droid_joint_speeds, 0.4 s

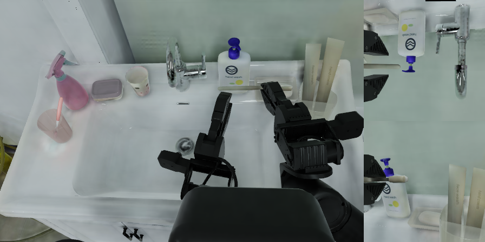R joints -14 -27 43 -135 -95 -45 -58, 507 -74 197, 90 26 -35, -36 1 -93, 9. L joints 5 11 -44 -127 76 -32 29, 471 27 195, 97 -23 -6, 6 0 100, 34. Camera -2 6 879, 51 16 -84, 8 -99 -13

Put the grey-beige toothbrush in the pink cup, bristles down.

[0.00, 0.00, 0.00, 0.00, 0.00, 0.00, 0.00, 1.00, -0.34, 0.03, -0.07, 0.23, 0.19, -0.13, 0.03, 0.76]
